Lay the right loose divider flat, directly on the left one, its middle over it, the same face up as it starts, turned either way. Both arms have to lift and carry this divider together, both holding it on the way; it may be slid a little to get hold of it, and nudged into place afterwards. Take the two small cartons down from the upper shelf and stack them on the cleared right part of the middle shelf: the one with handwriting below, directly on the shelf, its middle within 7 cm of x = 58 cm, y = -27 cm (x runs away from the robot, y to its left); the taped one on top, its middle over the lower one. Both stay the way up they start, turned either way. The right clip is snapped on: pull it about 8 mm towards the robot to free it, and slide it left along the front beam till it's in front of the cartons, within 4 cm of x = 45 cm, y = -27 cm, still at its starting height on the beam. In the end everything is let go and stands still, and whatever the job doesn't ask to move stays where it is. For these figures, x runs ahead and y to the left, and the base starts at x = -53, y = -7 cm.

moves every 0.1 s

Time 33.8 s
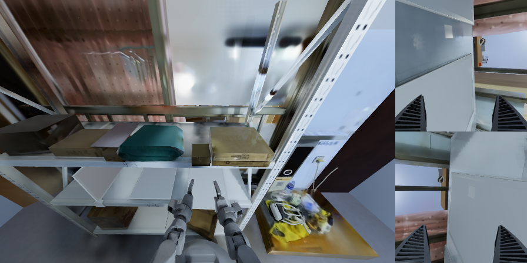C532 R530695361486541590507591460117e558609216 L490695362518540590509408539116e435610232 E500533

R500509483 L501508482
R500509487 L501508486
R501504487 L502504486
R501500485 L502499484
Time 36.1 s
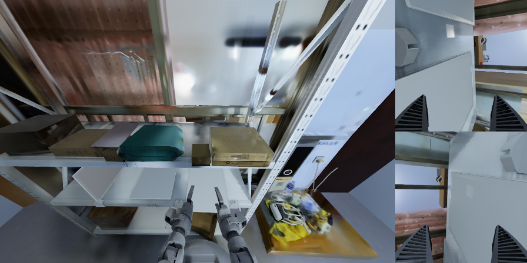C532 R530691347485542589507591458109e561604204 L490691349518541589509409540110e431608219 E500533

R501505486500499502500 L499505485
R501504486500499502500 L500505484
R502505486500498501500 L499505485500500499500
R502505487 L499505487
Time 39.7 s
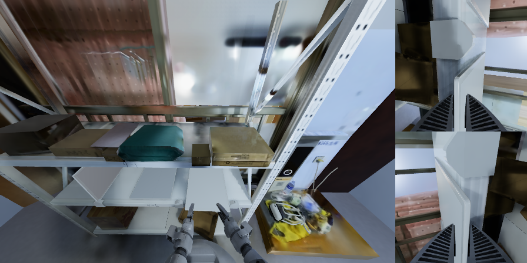C532 R533711341461533586501594465023e569610223 L491711340517534592501406534019e442611230 E500533

R499496499501500500490 L498496500501499500490
R500490499504500500490 L499490499503500500490
R501487498505500500490 L499487499505500500490
R501488498505500499480 L500487498505500501482
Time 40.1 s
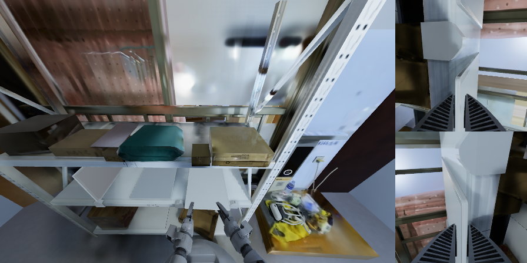C532 R532706342461528588500595470018e569610222 L491706341517529594500405530016e442611229 E500533

R501488498505500499482 L500487498505500501484
R502487498505500499483 L500486498506500501485
R501487498505500499485 L500486497505501501487
R502490498504500499487 L500489498504501501488
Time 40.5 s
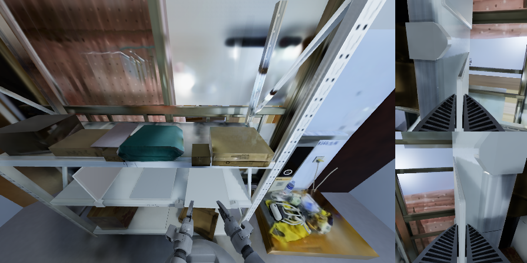C532 R532700342461521590500597477012e569610220 L491700341517522596500403523011e442611228 E500533

R502490498503500499488 L500489498504500501489
R502489498503500499490 L500488497503500501490
R502487498503500499491 L501486497503500500491
R503485499503500500491 L501484499504501500491
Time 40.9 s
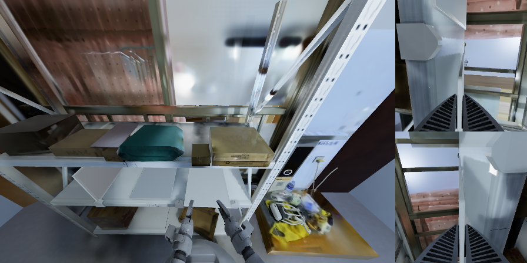C532 R532696341461518590500598480009e570609218 L490696340516519597500402519008e442611226 E500533

R503483501504500500491 L502482500504501501492
R503483501504500499491 L502482499504501501492
R503483501504501499491 L502482499504500500492
R503485501503501500491 L502484499504501501492
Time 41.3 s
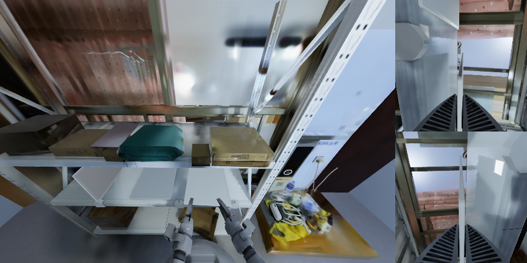C532 R532690341461515591501599484009e571608215 L490691340516516597500401516008e440610223 E500533

R497491502 L496489501503501501492
R492495504 L490493502
R488497505 L487496503
R487497506 L486496503
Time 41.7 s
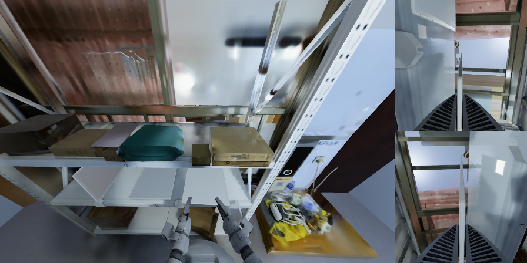C532 R528688341461514591500599485009e570608214 L486688341517514598501401514008e437610222 E500533

R487497507 L485496503
R487497507 L485496504
R488497507501500499491 L486497504
R488497507 L487497503
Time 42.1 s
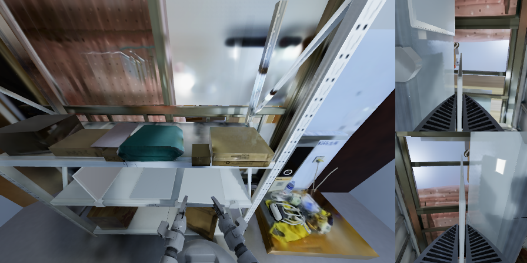C532 R522688343460514591501599485009e567608215 L481688343517514598501401514008e434609222 E500533

R488497507 L486497503501499500492
R487497507 L486496503
R487497507 L486497503
R487497506 L486497503
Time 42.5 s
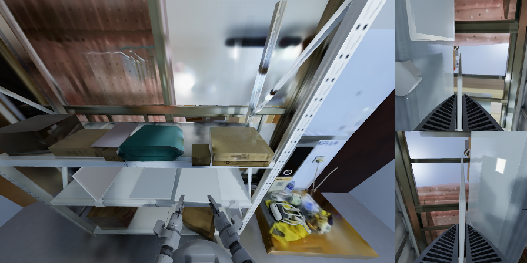C532 R516688344460514591501599485009e564609216 L475688344516514598501401514008e431608222 E500533

R488497506502500500491 L486497503
R488497506 L486497503
R488497507 L486497504
R488497507 L486497504
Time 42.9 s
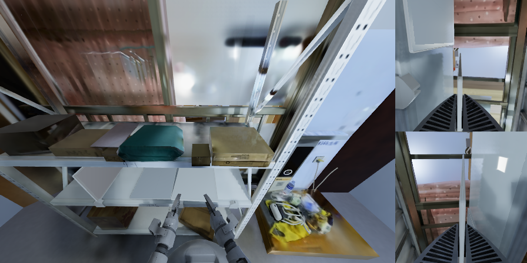C532 R510688346460513591501599486009e561609218 L469687345516514598501401514008e428607222 E500533

R488497507 L486497503
R488497507 L486497504
R488497507 L486497504
R488497507 L486497503501499500492
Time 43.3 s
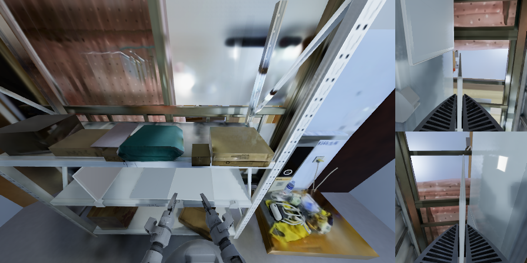C532 R505687347460513591501599486009e557610220 L463687346515514598501401514008e425606222 E500533

R488497508 L487496504
R487497507 L486496504
R487496507501500500491 L486496504
R488497507 L487496504
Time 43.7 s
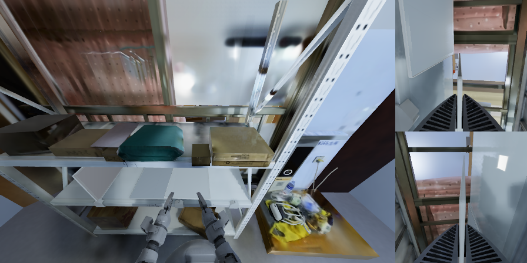C532 R499687349459513590501599486009e554610222 L457687348515514598501401514008e422605222 E500533

R488497507 L487496504
R488496507 L486496505
R487496507 L486496505
R487497507 L486496505
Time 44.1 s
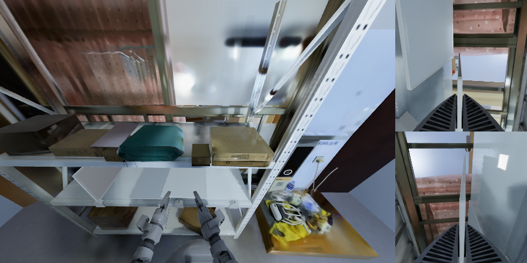C532 R493687350459513590501599486009e550610224 L452687349515514598501401514008e420604223 E500533

R487497507 L486496504
R487496507501500500491 L486496504502500500492
R487496507 L486496505
R488496507 L487497505
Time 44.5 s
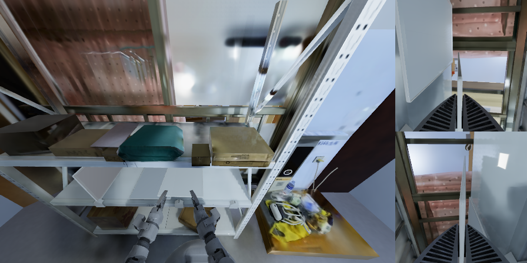C532 R488687352459513590501599486009e547609227 L446686350514513598501401513008e417604225 E500533

R493496505 L491496503
R493496505 L492496503
R492496505 L490497503
R491496505502500500491 L490497504
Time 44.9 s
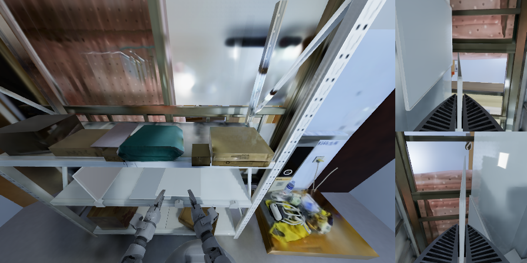C532 R484687352459513590501599486009e544609228 L443686351515513598501401513008e416603225 E500533

R492496505 L491496504
R492496506 L491496503
R493496505 L492496503
R495496505 L493496503
